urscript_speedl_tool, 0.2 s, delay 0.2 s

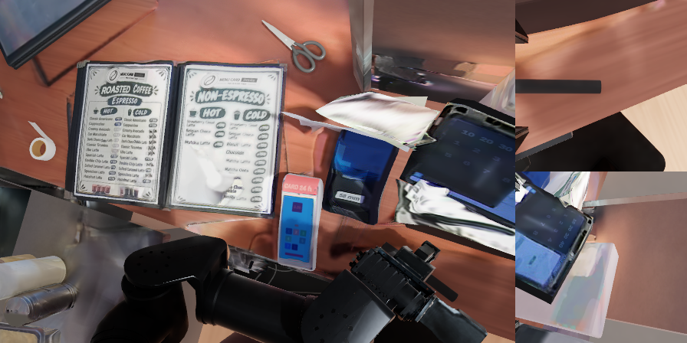R 277 587 -74, -25 28 93, 96 -4 27, 107. L 84 812 -108, 26 96 -5, -60 12 -79, 78. Camera 871, -23 97 9, 97 23 0

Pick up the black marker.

speedl(in_tool([0.000, 0.000, 0.000, 0.00, 0.00, 0.00]), a=5) # right
rq_move(0) # right
speedl(in_tool([0.004, 0.002, 0.019, 0.02, 0.02, 0.06]), a=5) # left
rq_move(165) # left
